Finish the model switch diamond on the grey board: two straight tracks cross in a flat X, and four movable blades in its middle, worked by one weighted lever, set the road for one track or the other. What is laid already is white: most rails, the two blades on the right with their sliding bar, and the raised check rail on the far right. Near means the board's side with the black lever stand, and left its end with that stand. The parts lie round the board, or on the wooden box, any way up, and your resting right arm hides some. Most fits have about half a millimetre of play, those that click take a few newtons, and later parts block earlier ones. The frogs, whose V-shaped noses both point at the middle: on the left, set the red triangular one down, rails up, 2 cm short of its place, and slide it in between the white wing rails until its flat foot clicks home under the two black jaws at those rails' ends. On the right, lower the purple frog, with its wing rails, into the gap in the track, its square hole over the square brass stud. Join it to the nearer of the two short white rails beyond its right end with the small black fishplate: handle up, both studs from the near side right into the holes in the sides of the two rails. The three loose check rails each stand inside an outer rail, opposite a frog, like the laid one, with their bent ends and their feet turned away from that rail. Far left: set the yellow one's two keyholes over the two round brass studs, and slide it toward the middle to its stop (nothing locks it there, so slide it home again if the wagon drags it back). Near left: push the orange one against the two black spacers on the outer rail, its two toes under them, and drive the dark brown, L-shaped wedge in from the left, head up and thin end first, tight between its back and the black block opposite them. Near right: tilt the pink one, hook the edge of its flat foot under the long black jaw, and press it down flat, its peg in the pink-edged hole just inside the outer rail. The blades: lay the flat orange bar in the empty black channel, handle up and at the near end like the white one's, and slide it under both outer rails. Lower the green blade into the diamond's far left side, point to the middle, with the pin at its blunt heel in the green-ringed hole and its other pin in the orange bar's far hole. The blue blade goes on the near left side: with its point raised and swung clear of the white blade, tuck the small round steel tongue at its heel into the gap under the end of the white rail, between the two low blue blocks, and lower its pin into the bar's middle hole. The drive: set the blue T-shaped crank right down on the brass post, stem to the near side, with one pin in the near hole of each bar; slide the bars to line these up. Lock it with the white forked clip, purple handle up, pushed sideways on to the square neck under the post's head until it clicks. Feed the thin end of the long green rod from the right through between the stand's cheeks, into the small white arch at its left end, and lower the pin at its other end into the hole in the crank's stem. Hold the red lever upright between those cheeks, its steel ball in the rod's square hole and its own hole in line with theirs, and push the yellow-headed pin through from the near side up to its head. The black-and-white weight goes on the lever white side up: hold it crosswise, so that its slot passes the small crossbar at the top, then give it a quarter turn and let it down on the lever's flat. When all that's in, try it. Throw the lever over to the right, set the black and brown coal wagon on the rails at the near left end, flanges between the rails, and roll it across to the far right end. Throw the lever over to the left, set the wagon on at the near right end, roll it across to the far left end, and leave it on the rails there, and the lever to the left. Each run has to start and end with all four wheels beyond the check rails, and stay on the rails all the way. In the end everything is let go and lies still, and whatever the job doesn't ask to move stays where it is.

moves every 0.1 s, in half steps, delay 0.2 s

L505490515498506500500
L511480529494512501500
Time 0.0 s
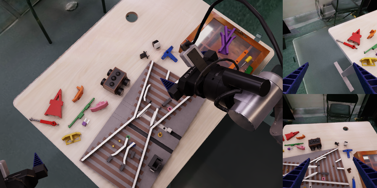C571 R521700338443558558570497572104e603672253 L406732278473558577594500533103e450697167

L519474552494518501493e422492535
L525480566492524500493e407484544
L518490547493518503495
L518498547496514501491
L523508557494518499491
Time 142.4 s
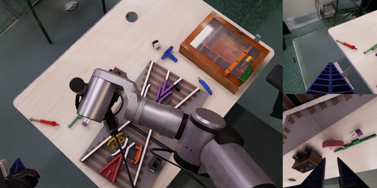C571 R463745327490597522409500458016e531671279 L406732278473557577594500533002e395658175

R500524498504500501500
R500524498
R499524496504500501500
R499520498
R501518496502498500500
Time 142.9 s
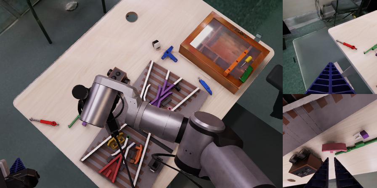C571 R462749328489596526409501458015e531672277 L406732278473557577594500533002e395658175

R499516498
R500518498
R500514498
R500508498
R499506498
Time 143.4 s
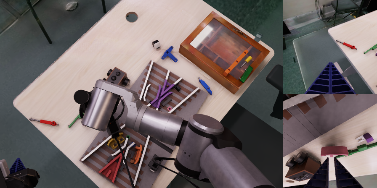C571 R462753328489596527409502458015e530673276 L406732278473557577594500533002e395658175

R499504498500500500485
R499502498500500500485
R497502497498500501493
R497502497498500501493
R499502498500500500493
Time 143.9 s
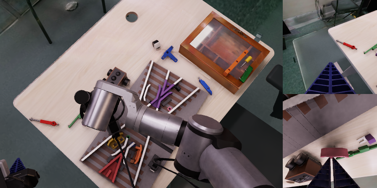C571 R462753328489596527409502458007e530673276 L406732278473557577594500533002e395658175

hold
hold
hold
hold
R500482500
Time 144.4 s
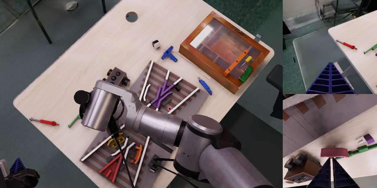C571 R462753328489596527409501458007e531673277 L406732278473557577594500533002e395658175

R500462500
R526452502495496497493
R550450504489492493493
R566462507490492491493
R569476502489492493493
R570484500489492493493
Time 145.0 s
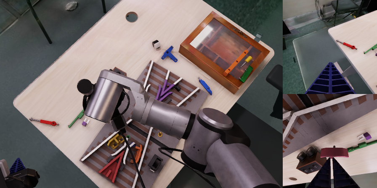C571 R470743328492598520412503453007e537671280 L406732278473557577594500533002e395658175

R571486503491494494493
R569490502491494494493
R571494503491492494493
R571496503491492494493
R574498501491494494493
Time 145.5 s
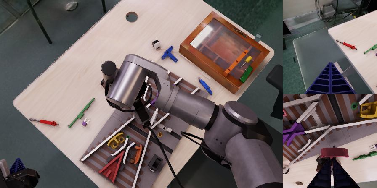C571 R488741328497599511416503446007e550670284 L406732278473557577594500533002e395658175

R572498501491494494493
R572502501489494493493
R572506501489494493493
R567508502491494494493
R545504502493496496493
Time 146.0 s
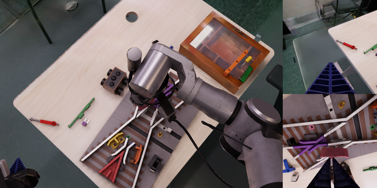C571 R506741327502600502420503440007e560669285 L406732278473557577594500533002e395658175

R534508502495498497493
R534510502495496497493e519484509
R535512500495496497493e519484509
R530508505497498495493
R518506502497498497493
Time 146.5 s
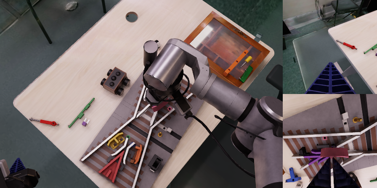C571 R516743327505600496423502436007e565667286 L406732278473557577594500533002e395658175

R518504502
R516502504498498500493
R516504502
R516506502499500498493
R514506501497500497493e505488505
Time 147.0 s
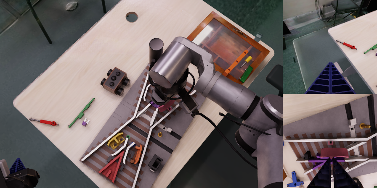C571 R520745327507600494424501435007e567666286 L406732278473557577594500533002e395658175

R508502500e504488507
R505498505
R501498504
R499498504
hold
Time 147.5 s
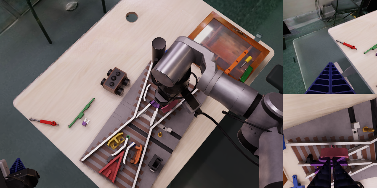C571 R522746327508599492424501435007e568664287 L406732278473557577594500533002e395658175

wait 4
R502502500
R502506500
R502508499
R500510498
R500512498
R501514496
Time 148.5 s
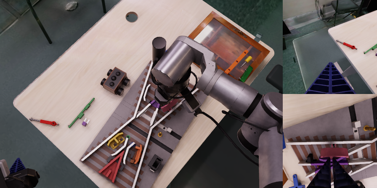C571 R522746328508599493424501435007e567664287 L406732278473557577594500533002e395658175

R501512496
R503512497
R503510497
R501508496
R500508498
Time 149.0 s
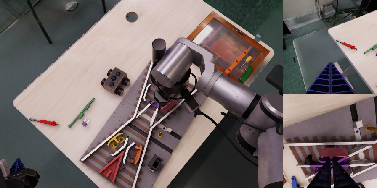C571 R522748328508599493424501435007e567665287 L406732278473557577594500533002e395658175

R500508498
R500506498
R501506496
R501506496
R500506498
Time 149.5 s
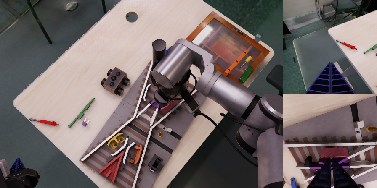C571 R522749328508599493424501435007e567665286 L406732278473557577594500533002e395658175

R500506498
R500506498
R501506496
R500500500
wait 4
R500502498505500505494
R499502496512500511494
R505502497514500511494
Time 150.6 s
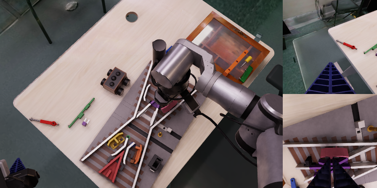C571 R521750328506600494425501434007e569666285 L406732278473557577594500533002e395658175

R503502497514498511494
R503502497513500513494
R503502495513500513494
R503504497514500511494
R500504498514500511494
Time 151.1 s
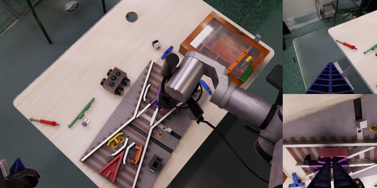C571 R522750327495600507425500434007e579667280 L406732278473557577594500533002e395658175

R500504498512500511494
R502504499512500511494
R503504497512500509494
R503504495510500509494
R503504495510500511494
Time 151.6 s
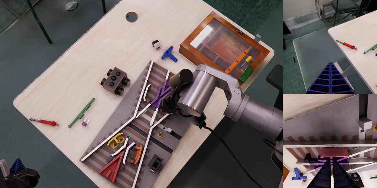C571 R521750328485597518425501434007e588669275 L406732278473557577594500533002e395658175

R503504495510502511494
R503506495510502509494
R503506495510500509494
R500500500500500500494
R500500500500500500494
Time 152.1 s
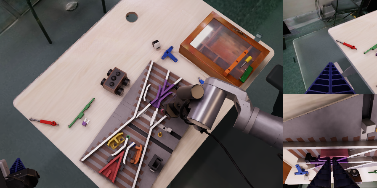C571 R522750327478593528424501434007e593669269 L406732278473557577594500533002e395658175

hold
hold
hold
hold
R500502498503500503494
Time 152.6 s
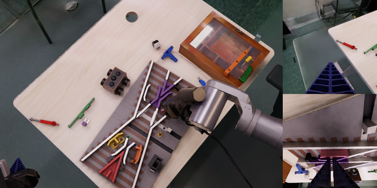C571 R522750327478594528425501434007e594669268 L406732278473557577594500533002e395658175

R502502499506500508494
R503504497508500508494
R503504497508500508494
R503504497508500508494
R503506497508502508494
R503506497503502505494
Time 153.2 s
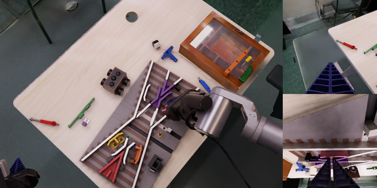C571 R522750327472590534425501434007e597670264 L406732278473557577594500533002e395658175

R503508497
R502508499
R503510497
R500500500
hold
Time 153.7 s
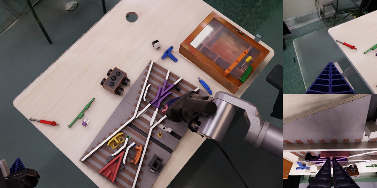C571 R522750327470588536424501435007e598670262 L406732278473557577594500533002e395658175

hold
hold
hold
R502502499505500503494
R502502499509500506494
R503502497508502508494
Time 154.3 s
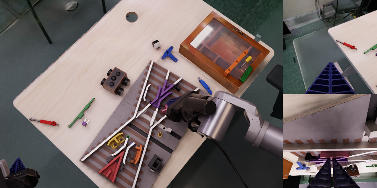C571 R522750327469588537424501435007e599671261 L406732278473557577594500533002e395658175

R502502499508502508494
R502502499508502508494
R503502497508502508494
R502502499505502503494
hold
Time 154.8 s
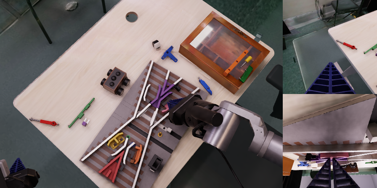C571 R522750327464582544424501435007e601672256 L406732278473557577594500533002e395658175

R500504498
R500504498
R500500500
hold
hold
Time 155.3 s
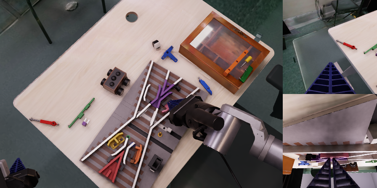C571 R522751327464582545423501436007e601673254 L406732278473557577594500533002e395658175

hold
R500500500500500500515
R500502500500500500515
R500500500500500500511
hold
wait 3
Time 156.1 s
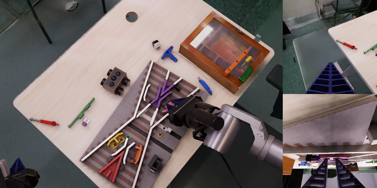C571 R522751327464582545423501436020e602672254 L406732278473557577594500533002e395658175

R506484491
R514468483
R528446486499500498500
R534430494495498495500
R554422517490496491508
R569424531486494489508e534398545
R572442544489496487513e520414538
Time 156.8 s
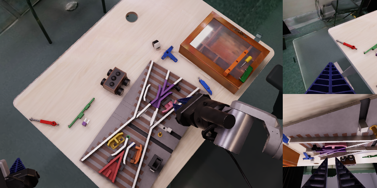C571 R530738324465585539424499435023e608661256 L406732278473557577594500533002e395658175

R564462542490498489509
R563472538490498489505
R536478529497500493500
R538486532497500493510
R552490531491496494510
